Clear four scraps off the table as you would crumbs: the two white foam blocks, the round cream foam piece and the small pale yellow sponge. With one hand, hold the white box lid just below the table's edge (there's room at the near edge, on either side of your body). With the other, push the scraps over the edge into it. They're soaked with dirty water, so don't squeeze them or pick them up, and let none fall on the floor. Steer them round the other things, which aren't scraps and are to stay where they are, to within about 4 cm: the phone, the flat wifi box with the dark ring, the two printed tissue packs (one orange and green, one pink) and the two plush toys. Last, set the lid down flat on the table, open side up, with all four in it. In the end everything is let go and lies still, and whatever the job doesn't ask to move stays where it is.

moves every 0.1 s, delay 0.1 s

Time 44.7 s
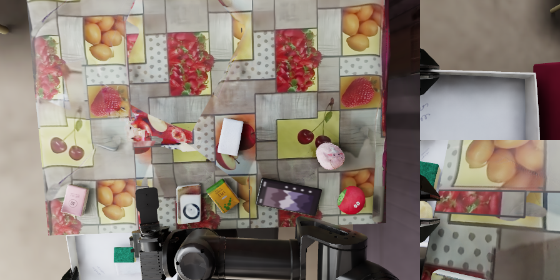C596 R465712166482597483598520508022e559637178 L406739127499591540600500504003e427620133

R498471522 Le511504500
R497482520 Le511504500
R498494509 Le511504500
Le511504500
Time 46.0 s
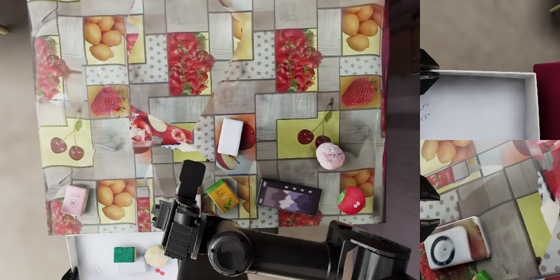C596 R480704186480597487593515468022e575636174 L406739127499591540600500504003e427620133

R525499520497520498500 Le511504500
R525500519498520498500 Le511504500
R525500518498520498500 Le511504500
R525500519498520499500 Le511504500
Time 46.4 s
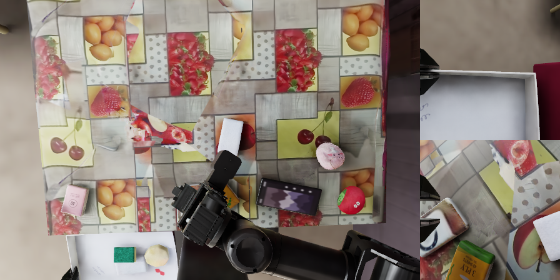C596 R492704195479597490578510439022e581634168 L406739127499591540600500504003e427620133

R525500520498520499500 Le511504500
R526500519497520498500 Le511504500
R525500519497520498500 Le511504500
R525500519498520498500 Le511504500
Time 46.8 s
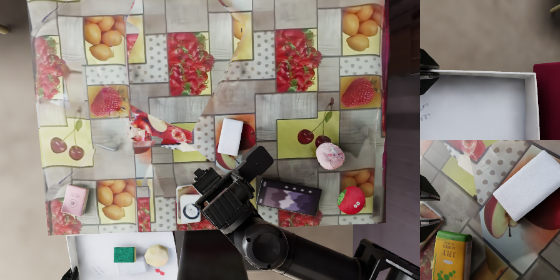C596 R501704203479597493561507421022e584633165 L406739127499591540600500504003e427620133

R525500519498520498500 Le511504500
R525500519497519498500e503499498 Le511504500
R526500521497520498500e502499500 Le511504500
R527500523498520498500 Le511504500
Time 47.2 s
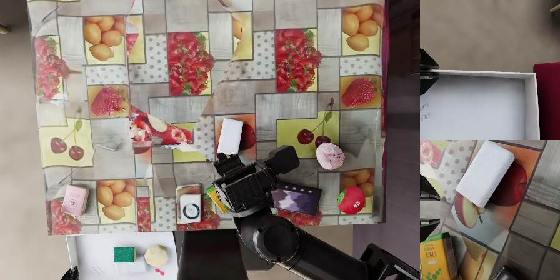C596 R511704211480598495536502407022e584632162 L406739127499591540600500504003e427620133

R526502522498520498500 Le511504500
R524503519498519498500 Le511504500
R515502511499512499500 Le511504500
R512504509499509499500 Le511504500
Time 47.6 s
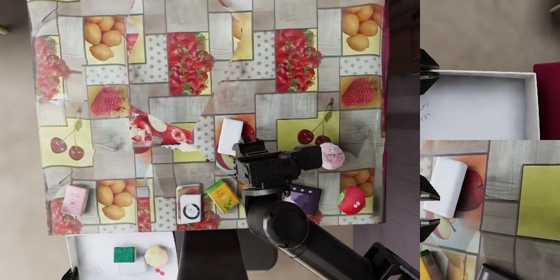C596 R521705219482598498511500401022e584633162 L406739127499591540600500504003e427620133

R512506510498510499500 Le511504500
R513506511499510499500 Le511504500
R510504510499509500500e502501508 Le511504500
R506502506499506500500e504500509 Le511504500
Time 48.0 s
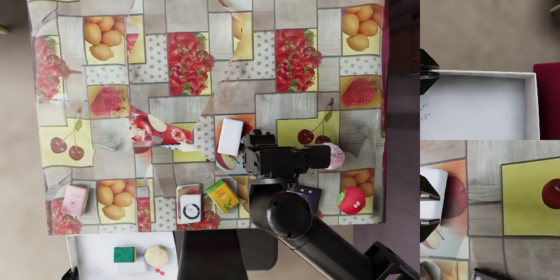C596 R526707223483599498498497400022e583633162 L406739127499591540600500504003e427620133

R506502506500503499500 Le511504500
R504503504500503499500 Le511504500
R506504505500504499500 Le511504500
R505503506500504500500 Le511504500
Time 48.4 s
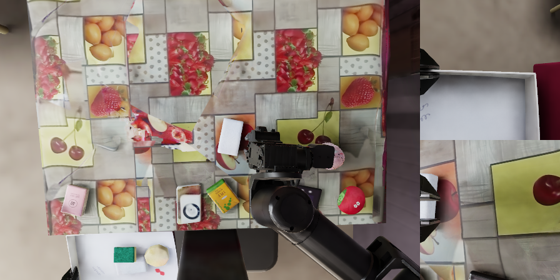C596 R528708225484599498491497400022e583633165 L406739127499591540600500504003e427620133

R505503506500504500500 Le511504500
R505503506500505500500e503500508 Le511504500
R503502504500503500500e505500509 Le511504500
R502500502 Le511504500
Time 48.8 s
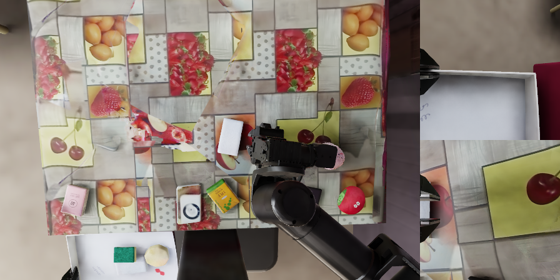C596 R530710227484599499486496401022e584633166 L406739127499591540600500504003e427620133

Le511504500
Le511504500
Le511504500
R499509501500498500500 Le509503500
R499519503501496500500 Le511504500
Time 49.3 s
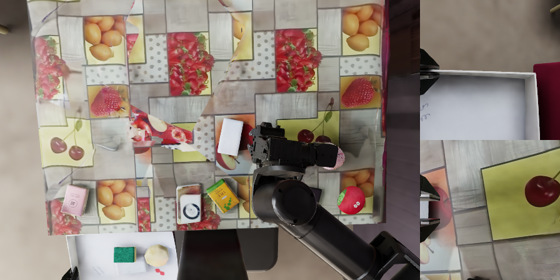C596 R530710227484599499487497401022e584633167 L406739127499591540600500504003e427620133

R493516503501496500500 Le511504500
R487509503 Le511504500
R477503504501496500500 Le511504500
R472501505501493500500 Le511504500
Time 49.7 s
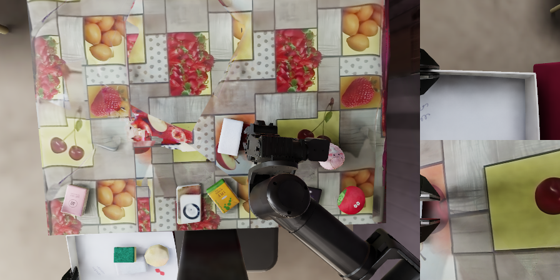C596 R526716228485599499492498400022e581634169 L406739127499591540600500504003e427620133

R467499506502487500500 Le511504500
R466499506503483500500 Le511504500
R465499504504481500500 Le511504500
R465499502504480500500 Le511504500
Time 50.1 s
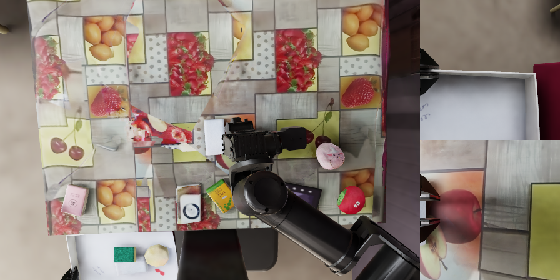C596 R514716229485599499511501401022e576636174 L406739127499591540600500504003e427620133

R465499499504480500500e492501521 Le511504500
R466498498505481500500e492501520 Le511504500
R467498496505481500500 Le511504500
R467499494505481499500 Le511504500
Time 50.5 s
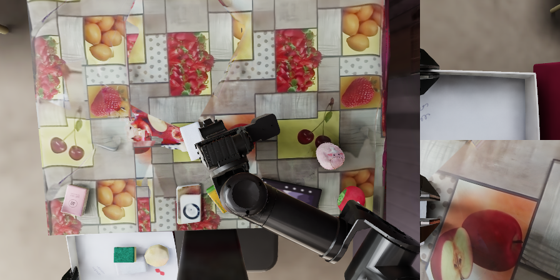C596 R499715228485599501541508409022e572636182 L406739127499591540600500504003e427620133

R468499491506481499500 Le511504500
R468499489506481499500 Le511504500
R469499486505481499500 Le511504500
R469499485505481499500 Le511504500
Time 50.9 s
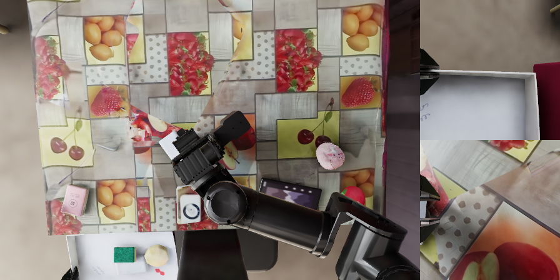C596 R488715224486599505561513422022e568636186 L406739127499591540600500504003e427620133

R471499483504480499500 Le511504500
R472500481503480499500 Le511504500
R474500479502481499500 Le511504500
R475499476501480500500 Le511504500
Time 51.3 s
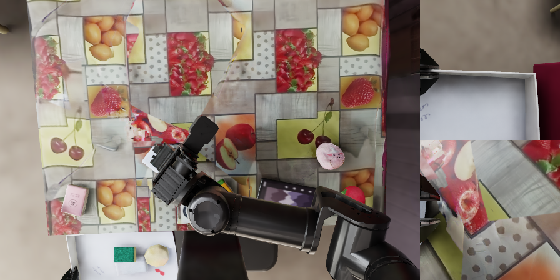C596 R476716215485599505583515446022e563636189 L406739127499591540600500504003e427620133

R477499475501480502500 Le511504500
R479499475501481503500 Le511504500
R482499474501481503500 Le511504500
R482498473501481504500 Le511504500
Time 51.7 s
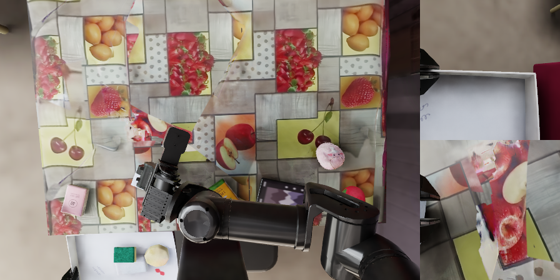C596 R468715206481598502593518468022e560636192 L406739127499591540600500504003e427620133

R485499472503481504500 Le511504500
R486499471504481503500 Le511504500
R489499469504481502500 Le511504500
R490499469505481502500 Le511504500
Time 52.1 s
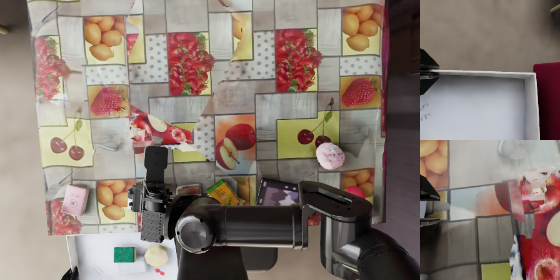C596 R462715192476597500597524498022e559636192 L406739127499591540600500504003e427620133

R496499467503489500500e497503484 Le511504500
R499499465500497499500e499505473 Le511504500
R498499460493501500500 Le511504500
R498499461490501499500 Le511504500
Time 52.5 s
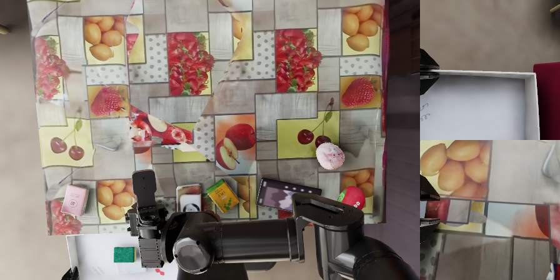C596 R461715179476597497597524508022e557636187 L406739127499591540600500504003e427620133

R495499469490500499500 Le511504500
R491498473489500500500 Le511504500
R492495482492501501500e495501487 Le511504500
R494492487496501501500e499501486 Le511504500
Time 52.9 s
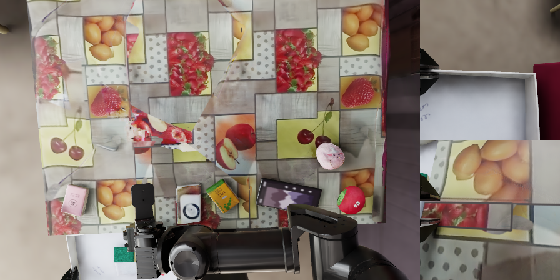C596 R459714168477596485597524505022e557637183 L406739127499591540600500504003e427620133

R500482494497501502500 Le511504500
R504473501498501502500 Le511504500
R514473510499501503500 Le511504500
R520476515499502504500 Le511504500
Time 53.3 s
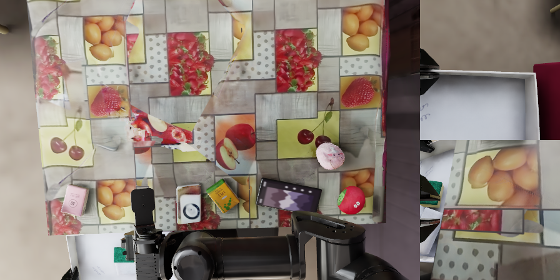C596 R461705167473595481596528503022e562637181 L406739127499591540600500504003e427620133

R527481519500502503500 Le511504500
R526481518500502503500 Le511504500
R526482518e532495501 Le511504500
R526482518499501502500e531494501 Le511504500
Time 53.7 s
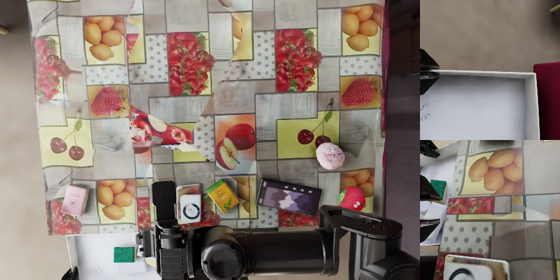C596 R471698173470594482595531501022e574636183 L406739127499591540600500504003e427620133

R525481516499502503500 Le511504500
R526482516499502503500 Le511504500
R525481517499501503500 Le511504500
R526482519500502503500 Le511504500
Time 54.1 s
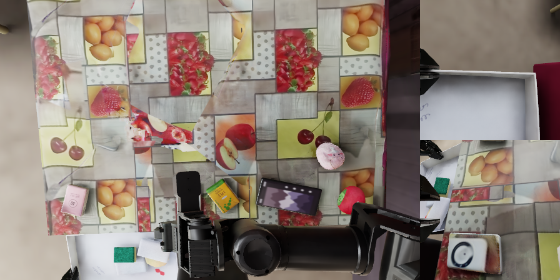C596 R481691178466592480594534498022e586633185 L406739127499591540600500504003e427620133

R525481519500502503500 Le511504500
R526481518500501503500 Le511504500
R521485516 Le511504500
R517489513501501501500 Le511504500
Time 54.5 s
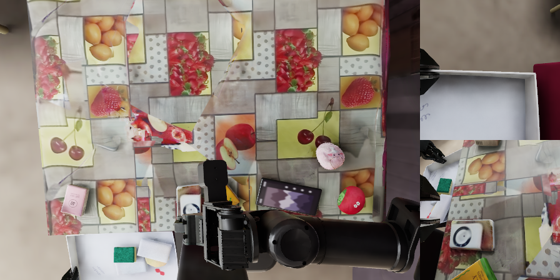C596 R493683185462590480592538496022e598627187 L406739127499591540600500504003e427620133

R508493507 Le511504500
R503498504 Le511504500
R500499502 Le511504500
Le511504500
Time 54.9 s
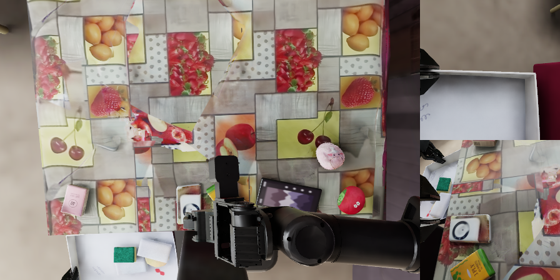C596 R495681187461590480592539496022e602625187 L406739127499591540600500504003e426619133

R500499502 Le511504500
Le511504500
Le511504500
Le511504500
Le511504500
Le511504500
L498489493e477487497
L497479486499500500498e459477496
L497468486495500499498
L501472492495500498498
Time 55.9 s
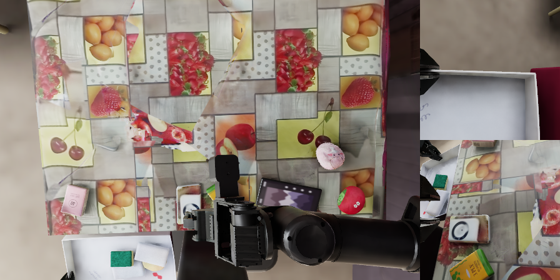C596 R495681187461590480592539496022e602625188 L404732125497592539600501504003e413612134

L502463495493500497498
L505451494490500498498
L500441496489500498498
L503445501490500498498
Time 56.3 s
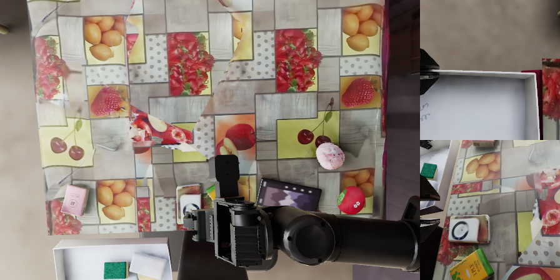C596 R495681187461590480592539496022e602625188 L404717124499595530600500503003e392599143

L504450506490499498498
L503467519494499499498
L502481530497500499498
L503493537
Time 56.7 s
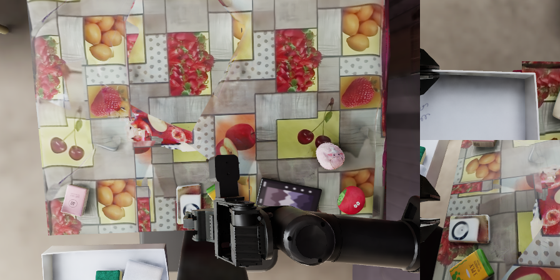C596 R495681187461590480592539496022e602625188 L404699130500598518600499503003e379583158

L501498539
L503500539
L502500539
L501500540
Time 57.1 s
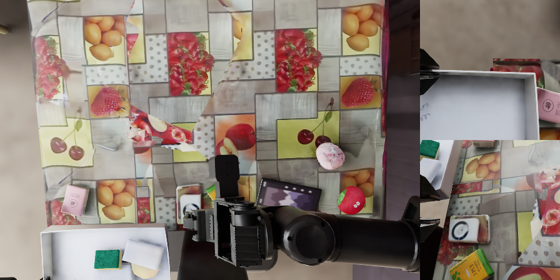C596 R495681187461590480592539496022e602625188 L405699142500598517600499503003e376578166

L501499540
L501499540
L502500540
L502500540
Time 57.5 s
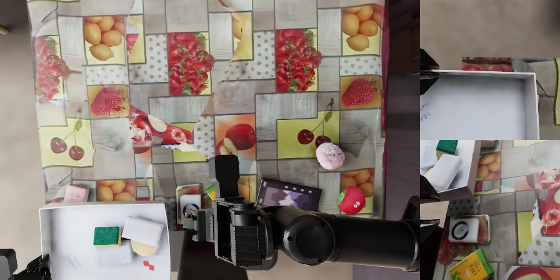C596 R495681187461590480592539496022e602625188 L405699157500599517600499504003e374573172

L502499540
L502499540
L502499541
L502499541
